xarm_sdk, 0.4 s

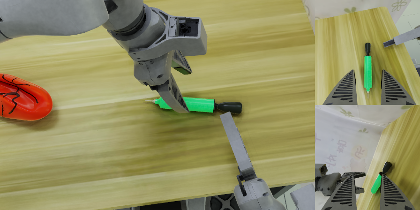R 274 -145 95, 98 18 -10, -4 -32 -95, 75. L 364 -64 91, -7 -38 -92, -98 17 0, 76. Camera 34 15 803, 39 -3 -92, -8 -100 0
right.set_servo_cartesian([274.4, -144.6, 94.8, -96.0, -18.1, -77.6])
right.set_gripper_position(533)
left.set_servo_cartesian([364.0, -63.9, 91.0, 179.7, -23.0, -99.9])
left.set_gripper_position(536)

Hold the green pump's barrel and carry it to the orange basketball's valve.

right.set_servo_cartesian([274.7, -143.9, 95.2, -95.9, -18.1, -77.6])
left.set_servo_cartesian([364.3, -67.0, 75.7, 179.7, -23.0, -99.8])
left.set_gripper_position(527)
